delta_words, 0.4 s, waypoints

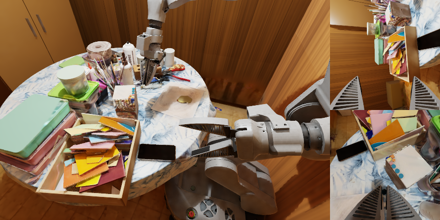R -91 487 680, -20 91 -37, -87 1 49, 10. L 65 378 271, -92 33 20, 32 94 -9, 119. Camera 668, 0 70 71, 100 0 0

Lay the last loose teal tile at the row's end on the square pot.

R left 54 up 6 away 10 tipaway 0 close 5
